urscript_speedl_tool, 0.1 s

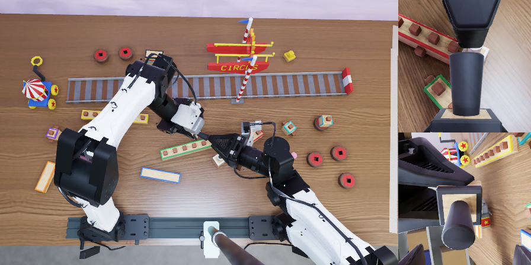R 60 743 189, -85 28 45, 23 96 -15, 47. L 1 753 224, 62 70 -34, -49 0 -87, 30. Camera 912, 2 96 28, 100 -2 0

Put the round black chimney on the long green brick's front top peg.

speedl(in_tool([-0.005, -0.003, 0.032, 0.02, 0.04, -0.02]), a=5) # right
rq_move(130) # right
speedl(in_tool([0.000, 0.000, 0.000, 0.00, 0.00, 0.00]), a=5) # left
rq_move(255) # left
